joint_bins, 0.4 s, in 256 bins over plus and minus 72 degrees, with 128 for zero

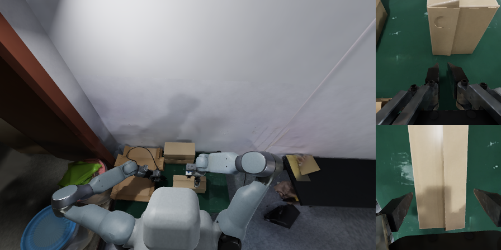R joints -100 -71 57 122 88 -26 -24, 335 -98 141, 1 11 -99, 100 2 1, 90. L joints -9 -17 71 -105 -44 0 45, 358 118 63, 0 -76 -65, -100 0 0, 13. Camera -42 -33 1224, 63 0 -77, 3 -100 2

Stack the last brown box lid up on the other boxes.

139 151 106 131 108 149 116 125 128 127 128 127 128 129 127 35
